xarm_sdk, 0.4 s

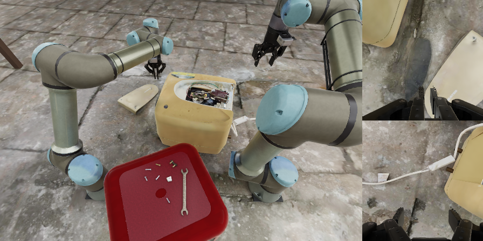R 451 -377 399, -1 0 -100, -17 99 0, 70. L 624 174 189, -12 1 -99, -9 100 2, 12. Camera -271 1 888, 61 1 -79, 1 -100 -1
right.set_servo_cartesian([450.7, -377.0, 399.2, 179.8, -0.4, -170.4])
right.set_gripper_position(682)
left.set_servo_cartesian([624.0, 173.8, 188.5, 178.6, -6.9, -174.5])
left.set_gripper_position(116)

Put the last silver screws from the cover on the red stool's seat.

right.set_servo_cartesian([450.6, -376.7, 399.2, 179.8, -0.4, -170.4])
right.set_gripper_position(681)
left.set_servo_cartesian([699.2, 237.7, 51.4, 177.0, -10.4, -161.3])
